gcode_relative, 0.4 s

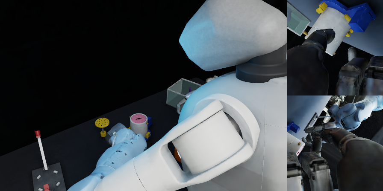R 344 -151 131, -24 86 -46, -96 -14 24, 4, tips -47 -87 192, -43 -94 190, -27 -76 98, -7 -80 92, 11 -87 83. L 453 51 73, 23 -60 -76, 93 36 0, 36, tips -50 74 198, -48 118 198, -22 76 100, -3 78 94, 16 85 83. Camera -194 547 797, 63 -56 -55, -66 -75 0

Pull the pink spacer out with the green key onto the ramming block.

T1 G91 G1 X-15.4 Y0.1 Z-25.1 A-10.4 B-2.5 C6.3 S6.0
T2 G91 G1 X0.0 Y0.0 Z0.0 A0.0 B0.0 C0.0 S37.8
